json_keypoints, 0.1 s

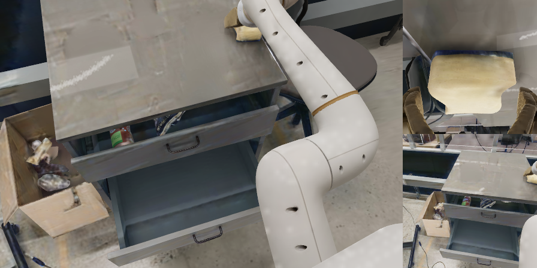R 793 -457 22, 54 -22 -81, 38 92 0, 111. Camera 171 29 682, 45 -24 -86, -47 -88 0
{"arm": {"points": [727.5, -430.1, 119.1, 767.6, -517.2, 21.8, 817.8, -396.5, 22.2]}}

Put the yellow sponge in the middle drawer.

{"arm": {"points": [727.8, -430.1, 119.3, 775.2, -499.0, 21.8, 810.3, -414.7, 22.1]}}
